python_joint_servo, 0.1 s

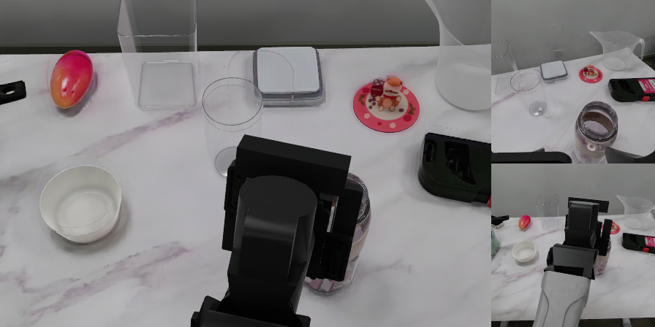R joints -32 46 50 -28 3 0, 232 -158 230, 74 -53 -42, -57 -82 1, 72. Camera -71 8 813, 55 -20 -81, -34 -94 0
arm.servo_j([-0.565, 0.805, 0.865, -0.495, 0.049, 0.004])
arm.gripper.move(0.072)

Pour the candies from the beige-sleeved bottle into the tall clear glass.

arm.servo_j([-0.633, 0.794, 0.813, -0.449, 0.013, -0.002])
